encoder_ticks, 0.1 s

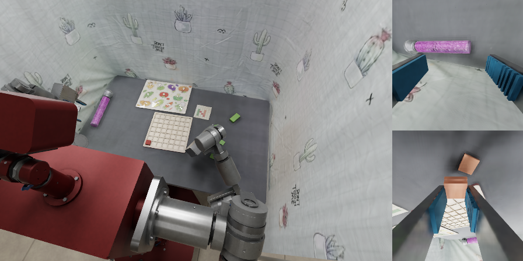R joints 125 -90 54 99 32 -102 -14, 365 -161 58, 20 37 -91, -89 47 0, 23. L joints 38 107 49 116 42 -125 -34, 374 395 150, 33 1 -94, -94 -3 -33, 74. Camera -36 -268 910, 49 11 -86, 22 -97 0
3476,1022,2665,3174,2410,882,1894,23,2482,3271,2610,3369,2525,629,1662,74

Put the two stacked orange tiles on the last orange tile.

3445,1012,2655,3202,2356,882,1958,12,2486,3273,2611,3372,2525,630,1661,74
